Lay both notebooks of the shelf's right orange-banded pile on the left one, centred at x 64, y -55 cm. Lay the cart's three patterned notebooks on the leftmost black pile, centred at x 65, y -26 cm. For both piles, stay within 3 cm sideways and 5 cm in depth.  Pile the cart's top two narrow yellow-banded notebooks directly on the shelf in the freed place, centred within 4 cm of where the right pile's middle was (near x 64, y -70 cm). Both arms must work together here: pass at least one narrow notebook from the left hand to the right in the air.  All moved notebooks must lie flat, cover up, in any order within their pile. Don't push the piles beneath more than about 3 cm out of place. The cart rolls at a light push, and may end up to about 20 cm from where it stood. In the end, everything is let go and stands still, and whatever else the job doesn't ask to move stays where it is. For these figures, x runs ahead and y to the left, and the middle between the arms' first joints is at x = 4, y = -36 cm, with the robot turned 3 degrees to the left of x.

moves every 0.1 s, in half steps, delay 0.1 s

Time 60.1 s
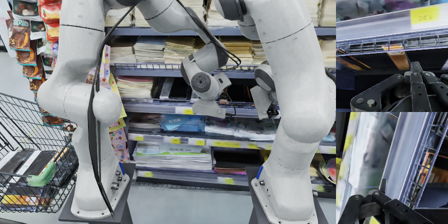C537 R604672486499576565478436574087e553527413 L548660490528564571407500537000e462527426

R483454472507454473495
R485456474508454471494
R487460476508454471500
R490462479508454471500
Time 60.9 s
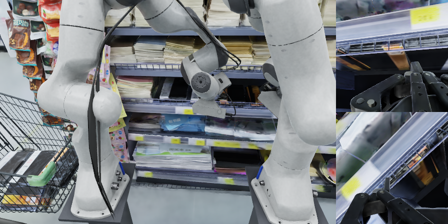C537 R607662481497572569432448552076e554521402 L548660490528564571407500537000e462527426

R533488512514458463495e483518522
R527492509511470473500e492512519
R531492512509472473495
R525496513509472475495
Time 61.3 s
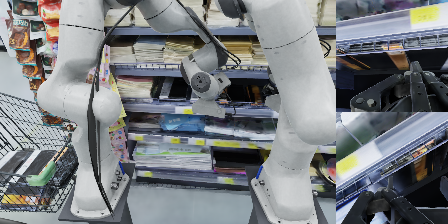C537 R612660483498569573417458537068e551524403 L548660490528564571407500537000e462527426

R523496513509472477500
R513500510506478483500e507506523
R511500509506480487500
R507500513506482487500
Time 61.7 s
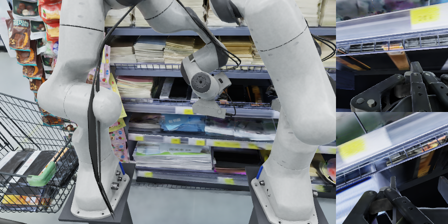C537 R616659483499567575410467528064e548526407 L548660490528564571407500537000e462527426

R508498515508480487500
R510496517508480487500
R512494518508480485500
R510496517505484489500
